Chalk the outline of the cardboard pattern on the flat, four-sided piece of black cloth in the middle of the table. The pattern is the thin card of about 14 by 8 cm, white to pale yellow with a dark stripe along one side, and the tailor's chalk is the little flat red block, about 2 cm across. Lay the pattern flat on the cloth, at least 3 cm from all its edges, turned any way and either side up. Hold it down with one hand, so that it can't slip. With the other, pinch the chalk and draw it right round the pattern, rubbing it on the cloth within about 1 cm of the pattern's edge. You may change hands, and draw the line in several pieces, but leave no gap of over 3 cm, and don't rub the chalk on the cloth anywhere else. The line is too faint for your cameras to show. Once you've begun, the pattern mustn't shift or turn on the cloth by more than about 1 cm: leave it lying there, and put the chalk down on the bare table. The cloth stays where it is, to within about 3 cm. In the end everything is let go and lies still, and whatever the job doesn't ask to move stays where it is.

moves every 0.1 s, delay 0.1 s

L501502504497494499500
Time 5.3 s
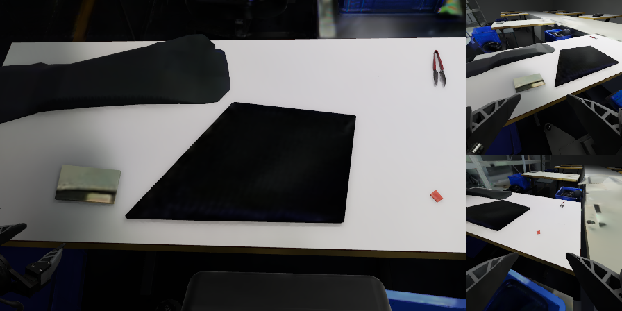C560 R610680306474559576595501531082e575656201 L409677317535558573590501456082e432655206

L501505509495488497500
L504505511495487496500
L504505511494486496500
L504504511494486497500
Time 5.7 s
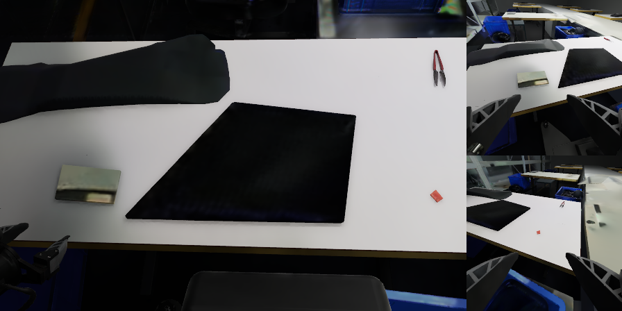C560 R610680306474559576595501531082e575656201 L409680320523564574597493475082e435657208

L504503512495487497500
L504504511495487497500
L504505511497487497500
L503501507497492498500
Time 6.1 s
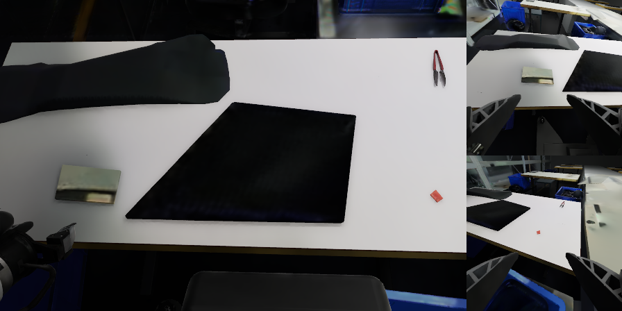C560 R610680306474559576595501531082e575656201 L410682325511568573599488495082e436659211

L503502507494491497500e434452473
L502506507491488497500e421445479
L505512507487483495500e431456495
L507518506485480493500e447473510
